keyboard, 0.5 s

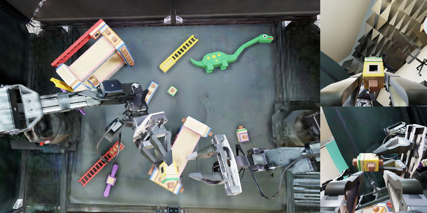R 49 560 -94, -97 -22 -6, -15 44 89, 35. L -19 540 -86, 39 -29 -87, -42 79 -45, 30. Camera 862, -6 99 10, 100 6 0

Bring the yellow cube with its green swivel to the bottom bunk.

R> d13 f3 w1 L> x30
